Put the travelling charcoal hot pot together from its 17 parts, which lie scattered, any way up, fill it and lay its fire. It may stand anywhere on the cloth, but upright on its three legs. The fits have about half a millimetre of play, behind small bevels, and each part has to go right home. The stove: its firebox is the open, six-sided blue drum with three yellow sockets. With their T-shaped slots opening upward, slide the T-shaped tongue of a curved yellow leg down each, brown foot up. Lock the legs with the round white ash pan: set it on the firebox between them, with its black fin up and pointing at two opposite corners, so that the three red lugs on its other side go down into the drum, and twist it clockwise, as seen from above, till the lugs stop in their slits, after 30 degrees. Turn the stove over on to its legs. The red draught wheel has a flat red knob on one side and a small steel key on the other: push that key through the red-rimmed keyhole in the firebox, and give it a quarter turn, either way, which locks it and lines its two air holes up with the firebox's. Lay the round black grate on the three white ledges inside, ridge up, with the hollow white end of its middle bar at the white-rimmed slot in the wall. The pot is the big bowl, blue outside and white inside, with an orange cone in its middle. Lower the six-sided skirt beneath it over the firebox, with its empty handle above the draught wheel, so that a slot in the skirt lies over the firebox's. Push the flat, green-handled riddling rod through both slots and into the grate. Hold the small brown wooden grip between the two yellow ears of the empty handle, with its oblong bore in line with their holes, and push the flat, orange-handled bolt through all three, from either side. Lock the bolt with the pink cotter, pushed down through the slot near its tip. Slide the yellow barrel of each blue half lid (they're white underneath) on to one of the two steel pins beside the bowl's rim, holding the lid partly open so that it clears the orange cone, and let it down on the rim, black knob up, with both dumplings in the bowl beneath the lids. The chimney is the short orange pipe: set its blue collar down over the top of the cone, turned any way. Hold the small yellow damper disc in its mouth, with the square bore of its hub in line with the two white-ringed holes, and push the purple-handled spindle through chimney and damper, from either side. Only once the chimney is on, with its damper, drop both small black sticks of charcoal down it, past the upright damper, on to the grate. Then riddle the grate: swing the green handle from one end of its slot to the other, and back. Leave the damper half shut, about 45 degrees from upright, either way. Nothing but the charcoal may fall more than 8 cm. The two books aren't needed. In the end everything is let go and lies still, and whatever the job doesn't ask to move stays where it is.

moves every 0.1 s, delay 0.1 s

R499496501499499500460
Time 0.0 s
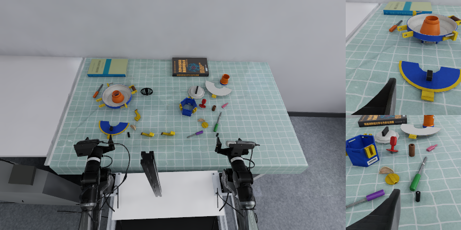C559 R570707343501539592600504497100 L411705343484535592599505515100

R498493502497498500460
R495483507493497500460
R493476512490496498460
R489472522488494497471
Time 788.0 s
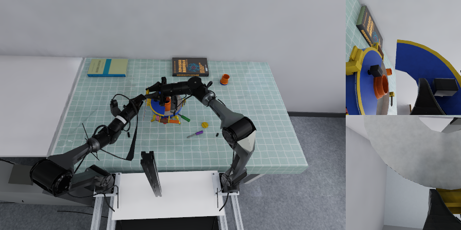C559 R470664378405529506496509400027 L464673379551506586523403493041

R500509504497502499490 L504499501
R500509504497501499490 L504499501
R500509504497501499490 L504499501
R500509504496501499490 L504500501
R500509504497502499490 L504500501
R499509504497502499490 L504500501
R500509505497502499490 L504500501
R500509504497501499490 L504500501
R500509503497501499490 L504499501
R500509504497501499490 L504499501
R500509504497502499490 L504499500
R500509504497502499490 L503500500
R500509504497502499490 L503500500
R500509504497501499490 L503500501501500500460
R500509504497501499490 L503500501501500500460
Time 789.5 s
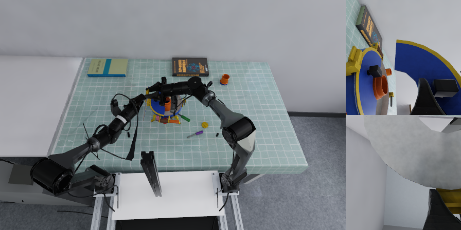C559 R470664378405529506496509400027 L465673380551506586523403493033

R500508503497501499490 L503500500501501500475
R500508503497501500490 L503500500501501500478
R500508503497501500490 L503500500501501500478
R500508503497501499490 L503500501501501500478
R499508503497501499490 L503500501
R499508503497501499490 L503500500
R500508503497501499490 L503500501
R500508503497501500490 L503500501
R499508503497501499490 L503500500
R500508503 L503500501
R500508503497501500490 L503500501
R500508503 L503500501
R500508503 L503500501
R499508503497501499490 L503500501
R499508503497501499490 L503500500
R500507503497501499490 L503500500
R500507503 L503500500
R499507503498501499514 L503500500
R499507503498501499514 L503500500
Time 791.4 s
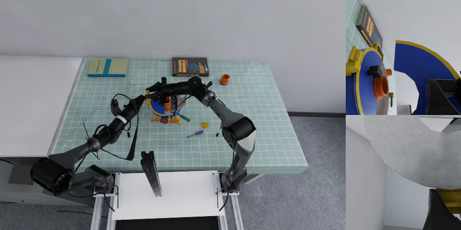C559 R470664378405529506496508400028 L465673380550506586523403493023

R500507503498501499511 L503500500
R500506503 L502499500
R500506503 L502499500
R500506503 L502499500
R500506502 L502499500
R500506502 L502499500
R503505503 L502499500
R507503503 L502499500
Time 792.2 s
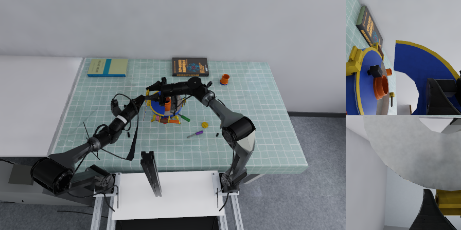C559 R470664378405530506496508400040 L465674380551506586523403493023

R513501502
R518500501
R517498500 L501498500
R515497498
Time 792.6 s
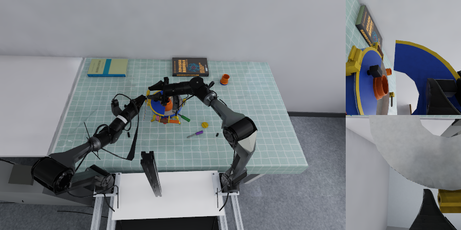C559 R473665379405530508494507400040 L465674380551505586523403492023

R513496497
R513496497
R512497496
R511497496
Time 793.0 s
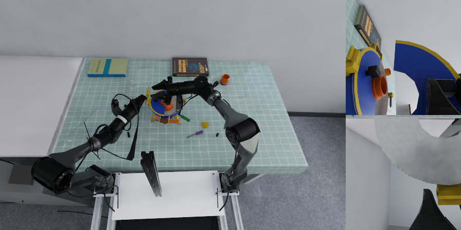C559 R477664380405530508493506400040 L465673380551505586523403492023

R510498496
R511498496
R508499496
R505500496
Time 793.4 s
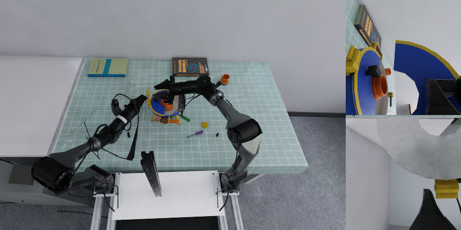C559 R479663379405529508493506400040 L466673380551505586523403492023

R503500496
R503500496
R503500496
R503500496
R503500496
R503501497
R503501497
R502500497
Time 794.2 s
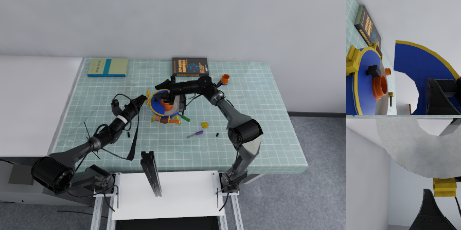C559 R480662379405530508494506400040 L466673380551505586523403492023

R502500498
R501500498
R501500498
R501500498
R502500498
R501500498
R501500498
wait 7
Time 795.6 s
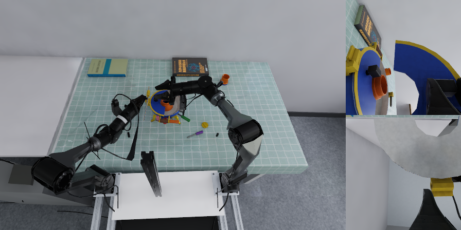C559 R480662378405530507494506400040 L466673380551505586523403492024

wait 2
R503501501502501499500
R507501503504501499500
R514502504509501497500
R521503506514501495500
R527504505519501493500
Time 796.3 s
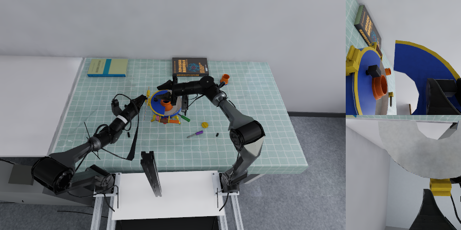C559 R484663378406532509494511401040 L466673380551505586523403492024

R530505505521501492500
R531506505522501491500
R532506505523501490500
R532507504523501490500 L504500501500501502490
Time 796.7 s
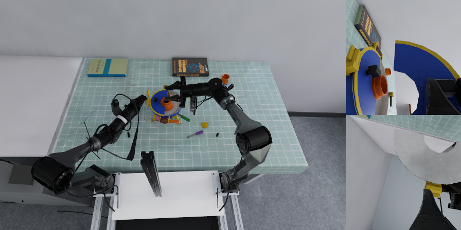C559 R494664378408537516497532405040 L466673380551505586523403492024

R532507504523501489500 L508500503499502504490
R532508504522500488500 L517501507497504509490
R532508504522500488500 L525503509496506513490
R532509502522500487500 L532504510496508518490
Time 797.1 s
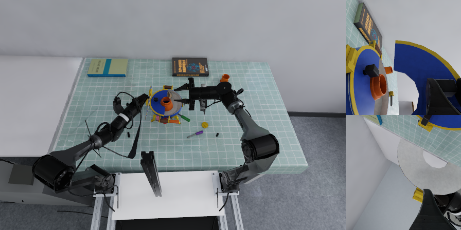C559 R504667378413543524503553415040 L469673382553508584527404492024

R532509501522500487500 L534505510495509521490
R532509500521499486500 L534506508496508523490
R531510500521499485500 L532506507496508523490
R531511499521498485500 L529505506497508524490
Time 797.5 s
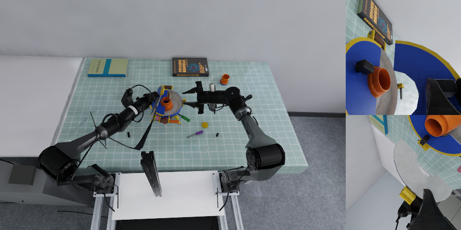C559 R515670376419549532513569429040 L481673385558524578547412491024

R531511498520498484500 L525504505496507523490
R530512497520498484500 L523503504497506524490
R530512496519498483500 L521502503498506524490
R530513495519497483500 L518501502499505524490
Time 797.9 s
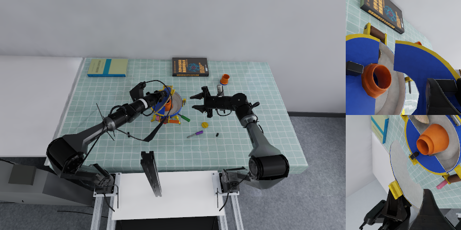C559 R524673373426554540528578445040 L491674387557540572567426488024

R530513495519497482500 L515500501499504524490
R529513494518496482500 L512499500499504525490
R528513494518496482500 L510497500500503525490
R528514493517496481500 L507495499500503525490
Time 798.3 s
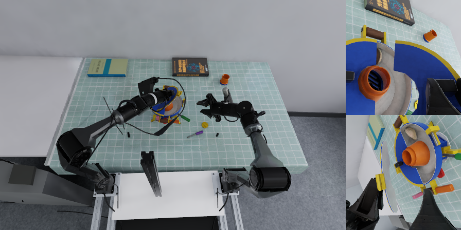C559 R533678369434559547545580461040 L498673387549554568582446484024

R527515493516496480500 L504494498500502525490
R525514493515496481500 L501492495500501526490
R524513494514496482500 L499491493500500526490
R518510497511497486500 L496496493500498525490
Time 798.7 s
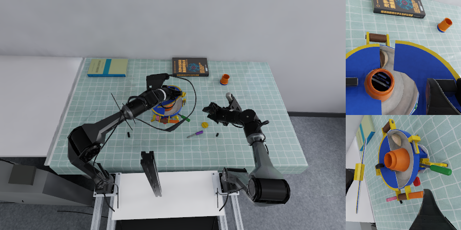C559 R541683365444564552562575476040 L502670386536565567593470480024

R514506499508498490500 L494502494500496525490
R509503502505499494500 L493516499502493524490
R506501504504500496500 L494528502504491523490
R503500504503500497500 L496536506508490521490
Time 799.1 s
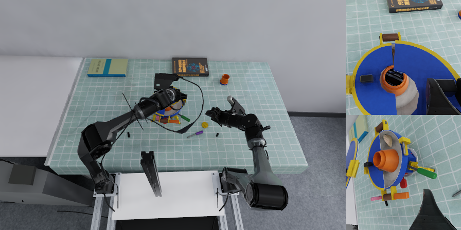C559 R545685363448565555569570483040 L503672384517571568598496481024

R503499504502501498500 L497538507510490519490
R503499504502501498500 L496527506508492514490
R503499505 L497524504510494513490
R502499505 L497521503511495512490
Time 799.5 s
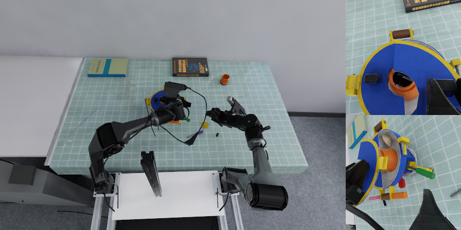C559 R545685363448566555570569483040 L504683386499566575598516487024

R502498505 L498520502511495511490
R502498505 L499517501510496510490
R502498505 L499512501509497508490
R502498505 L498508500509498506490
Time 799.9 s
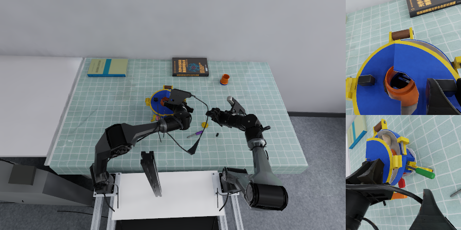C559 R545685363448566555570569483040 L507690386492557581596528489024

R502498505 L496506500508498505490
R503498505 L496505500507498505490
R503498505 L495503501505497504490
R502498505 L495502501505497504490
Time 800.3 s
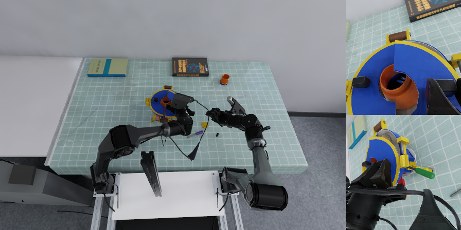C559 R545685363449566555570569483040 L509693386491552585594533490024

R502498505 L495502500506498504490
R502498505 L495502500506498503490
R502498505 L494500500505497502490
R502498505 L493499500503497502490
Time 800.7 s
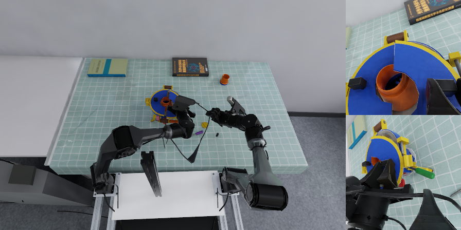C559 R545685363449566555570569483040 L510695386491548587593535490024

R502498505 L492497501502497502490
R502498505 L492497501502497501490
R502498505 L492497501502497501490
R502498505 L492497501502497502490
R502498504 L492497501502497502490
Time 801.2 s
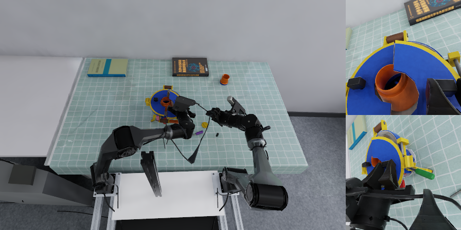C559 R545685363449566556570569483040 L510695386491548587593536490024

R501499503 L492497501502497501490
L492497501502497501490
L492497501502497501490
L492497501502497501490
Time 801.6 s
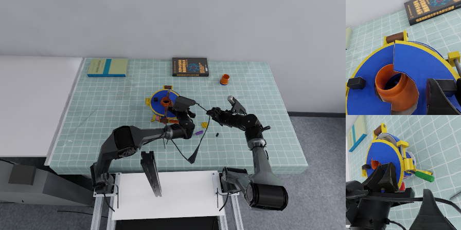C559 R546685364450565557570569483040 L510695386491548587593536490024

L492497501502497501490
L492497501502497501490
L494497500
L496498500
L498498500
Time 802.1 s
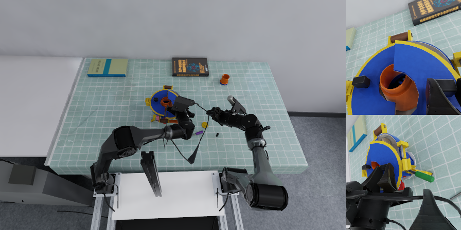C559 R546685364450565557570569483040 L508695386489546588593537493024

L498498500
L499498500
L499498500
L498498500
L499498500
L499498500
L498498500
L498498500
L499498500
L498498501
L498498502
L498498503
L498498504501500500490
L498498504
L498499504
L498499503
L499500502
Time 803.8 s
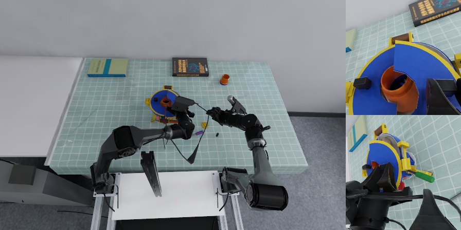C559 R546685364450565557571569484040 L508695386488545588593537493024

L499500502
L499500502
L499500502
L499500502
L499500502
L499500502
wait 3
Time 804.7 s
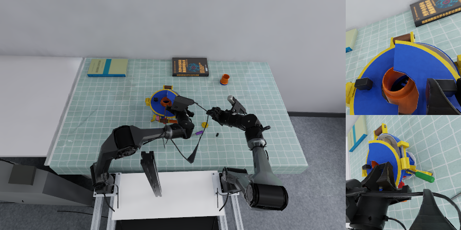C559 R546685364450565557571569484040 L508695387488545588593537493024

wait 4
L501499500
L501499501
L501499503
L501499504
L501499505
L502499505
L502499505
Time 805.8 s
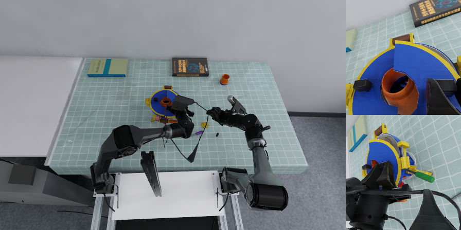C559 R546685364450565557571569484040 L508695388489546588593536493024

L502499504
L502499503
L501500502
L501500502
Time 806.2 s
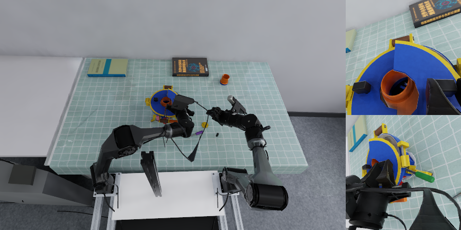C559 R546685364450565557571569484040 L508695388489545588593536493024

L501500502
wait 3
L501500502501500501490
L501500502
L501500504
L500500506
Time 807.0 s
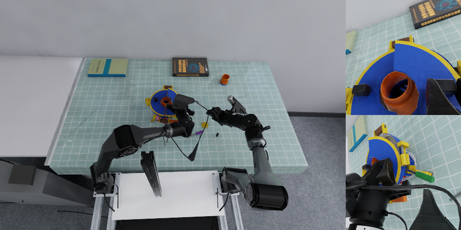C559 R546685364450565557571569484040 L508695389489545589593537493024

L500500507
L500500508
L501500509
L501500509
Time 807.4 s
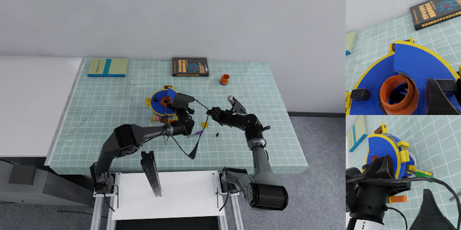C559 R546685364450565557571569484040 L508695392488545589593537494024

L501500506
L500500505
L500500506
L500500506
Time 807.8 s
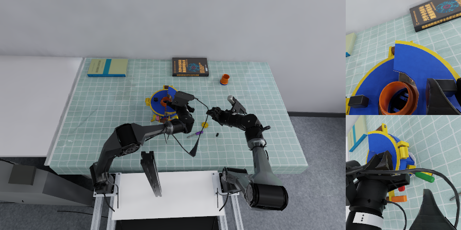C559 R546685364450565557571569484040 L509695394489545589593537493024

L500500505
L500500503
hold
hold
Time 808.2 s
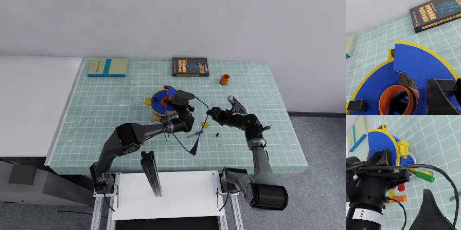C559 R546685364450565557571569484040 L509695395489545589592538493024

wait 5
L499501501500500498490
L499501501500500496490
L498503501500500492490
L497504500500500490490
L495505500500500487490
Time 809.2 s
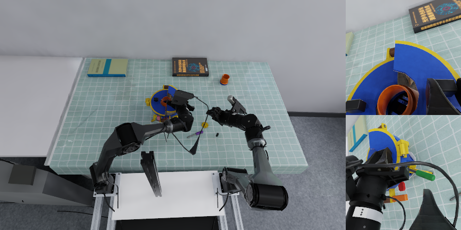C559 R546685364450565557571569484040 L509695396490545589594533494024

L495505500499500486490
L495506500499501485490
L495506500499501485490
L496506499499501486490
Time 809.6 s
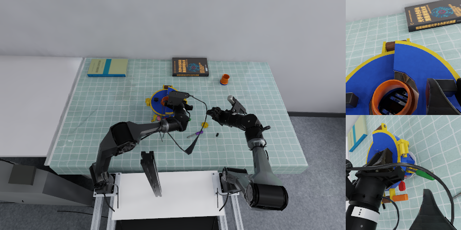C559 R546685364450565557571569484040 L508697396498547588598517494024

L497506499499501487490
L497504499500501490490
L498503499500501493490
L498502498500501497490
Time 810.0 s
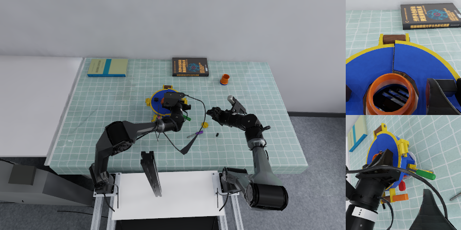C559 R546685364450565557571569484040 L507698396505548588600502494024

L499501498
L499501498
L498501498
L499501498
L499501498
L499501498
L498501498
L498501498
L499501499
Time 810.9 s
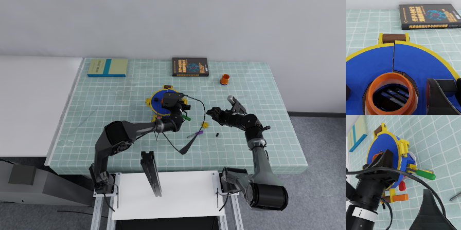C559 R546685364450565557571569484040 L507698396506547588600501493024

hold
L499501499
L499501499
L499501499
L499501499
L499501499500500500514
L499501499500500500512
L499500499500500500509
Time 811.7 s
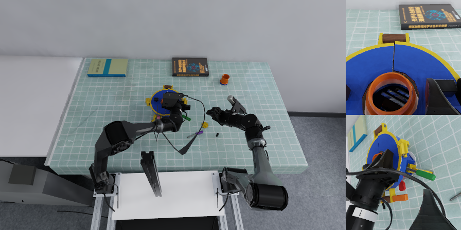C559 R546685364450565557571569484040 L507699396506547588600500493029

L500499498
L501498498
L502498498
L502497498
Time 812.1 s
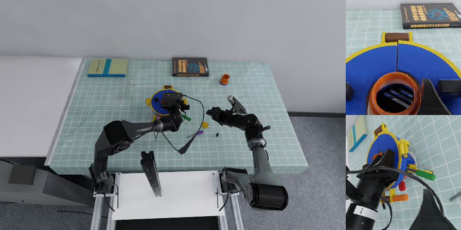C559 R546685364450565557571569484040 L506699397506548588600501493034

L502497498
L502495494
L502494491
L502492487
L501491485
L500491485
L499491487
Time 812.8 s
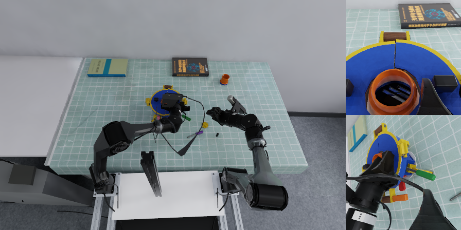C559 R546685364450565557571569484040 L506698394507547588600501492034

L499493488
L499493488
L498493488
L498494489
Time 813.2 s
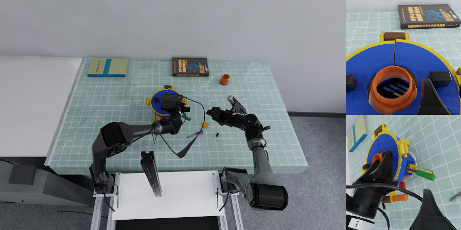C559 R546685364450565557571569484040 L506696392507547588600500492034

L499495491
L499496493
L499497494
L499497495
